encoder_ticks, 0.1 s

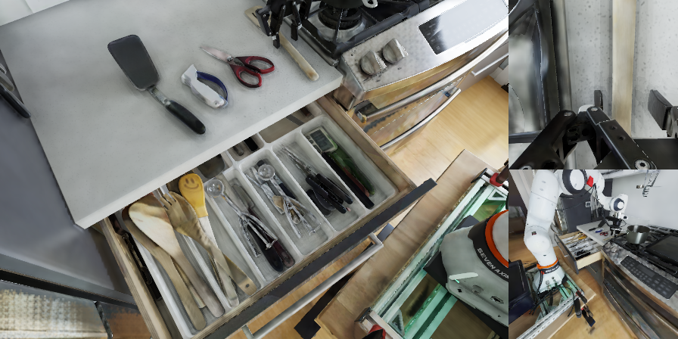R joints -10 29 5 -92 -1 111 6, 631 -55 23, -19 4 -98, 21 98 0, 50. Camera 209 442 591, 33 -31 -89, -68 -73 0
1937,2383,2106,1001,2036,3314,2119,50

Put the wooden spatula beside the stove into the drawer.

1938,2396,2105,1003,2033,3334,2116,51
